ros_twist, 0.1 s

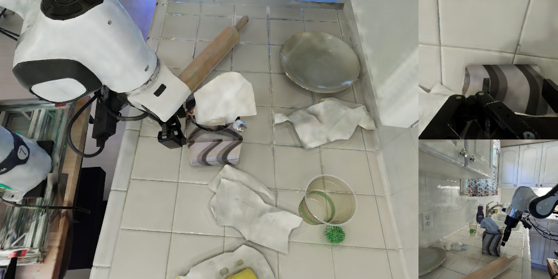R 467 -11 71, 28 2 -96, 1 100 2, 65. Camera 508 -305 595, 3 45 -89, 100 -6 0

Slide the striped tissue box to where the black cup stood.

twist: {linear: {x: 0.069, y: 0.048, z: -0.002}, angular: {x: 0.01, y: 0.01, z: -0.68}}
gripper: {position: 0.066}
